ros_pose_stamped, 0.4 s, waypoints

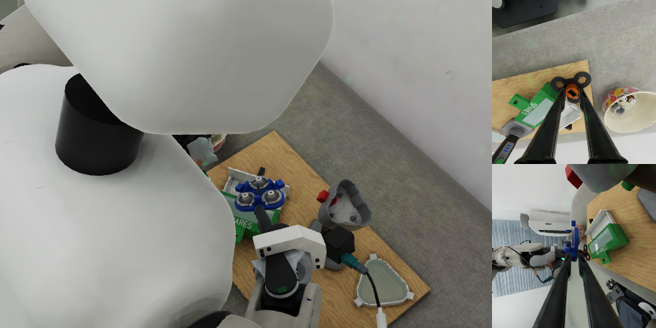R 206 29 133, 42 85 -30, -3 -32 -95, 7. L 183 168 51, -1 0 -100, 24 97 0, 17. Camera -46 -261 819, 34 44 -83, 79 -61 0
right_pose: {position: {x: 0.2058, y: 0.0288, z: 0.1329}, orientation: {x: -0.796, y: 0.139, z: -0.167, w: 0.565}}
right_gripper: {position: 0.0073}
left_pose: {position: {x: 0.1825, y: 0.1678, z: 0.0506}, orientation: {x: -0.123, y: -0.992, z: -0.001, w: 0.006}}
left_gripper: {position: 0.0175}

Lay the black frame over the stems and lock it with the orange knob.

right_pose: {position: {x: 0.2058, y: 0.0288, z: 0.1329}, orientation: {x: -0.796, y: 0.140, z: -0.167, w: 0.564}}
right_gripper: {position: 0.0000}
left_pose: {position: {x: 0.1737, y: 0.1800, z: 0.1681}, orientation: {x: -0.244, y: -0.965, z: 0.090, w: -0.035}}
left_gripper: {position: 0.0000}
